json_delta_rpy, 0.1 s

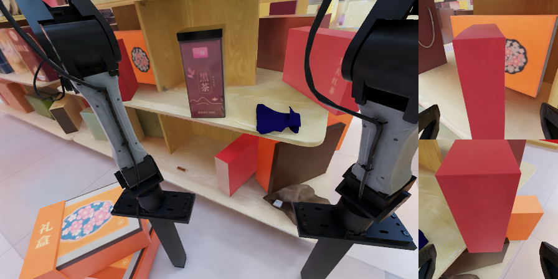R 255 -343 172, 87 29 -40, 32 -95 1, 97. L 372 517 173, 96 26 -5, 26 -96 0, 94. Camera -256 -3 319, 78 19 -59, 17 -98 -9

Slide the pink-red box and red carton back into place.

{"right": {"position": {"x": 9.0, "y": 5.0, "z": -2.8}, "rotation": {"roll": 0.3, "pitch": 0.1, "yaw": 0.2}, "grip": 1.00}, "left": {"position": {"x": 8.9, "y": 2.9, "z": -8.8}, "rotation": {"roll": -0.3, "pitch": 0.2, "yaw": -0.1}, "grip": 0.91}}
